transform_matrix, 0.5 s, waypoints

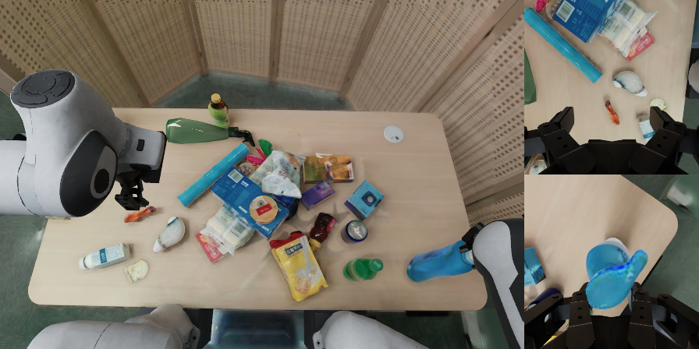R 207 -496 241, 0 0 -100, -84 -54 0, 34. L 330 252 324, 0 0 -100, -100 0 0, 85. Camera 119 -13 920, 37 2 -93, 4 -100 0
right matrix: 0.537 -0.844 0.002 0.207 -0.844 -0.537 -0.001 -0.496 0.002 -0.001 -1.000 0.241; gripper: 0.034
left matrix: 0.001 -1.000 0.001 0.330 -1.000 -0.001 0.004 0.252 -0.004 -0.001 -1.000 0.324; gripper: 0.085

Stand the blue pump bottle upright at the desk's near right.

right matrix: 0.548 -0.836 0.004 0.208 -0.836 -0.548 -0.001 -0.496 0.003 -0.002 -1.000 0.231; gripper: 0.001
